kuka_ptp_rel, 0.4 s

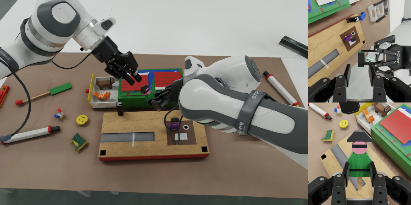R joints 32 -19 9 -139 53 153 -53, 406 4 263, 25 66 -71, 84 -51 -18, 36. L joints -1 -5 -21 -110 -47 98 13, 444 72 319, -26 -65 -71, -25 -67 70, 38. Camera -2 -10 827, 57 2 -82, 4 -100 0

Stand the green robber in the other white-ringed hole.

R: GRIP(0.1)
L: PTP_REL {A1 0.08, A2 -0.13, A3 -0.06, A4 -0.02, A5 0.13, A6 -0.07, A7 -0.24}
L: GRIP(38.0)
